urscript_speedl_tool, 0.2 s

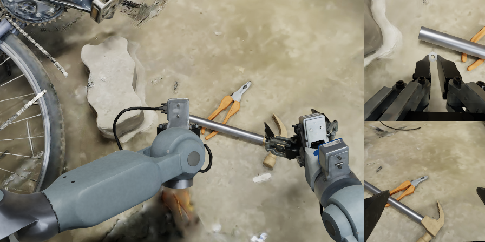R 221 962 359, -19 58 79, 96 -4 27, 101. L -8 1107 391, -1 87 49, 100 1 0, 10. Camera 1188, 0 94 34, 100 0 0

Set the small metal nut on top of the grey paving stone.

speedl(in_tool([0.000, 0.000, 0.000, 0.00, 0.00, 0.00]), a=5) # right
rq_move(0) # right
speedl(in_tool([0.142, -0.137, -0.058, 0.14, 0.02, -0.28]), a=5) # left
rq_move(255) # left
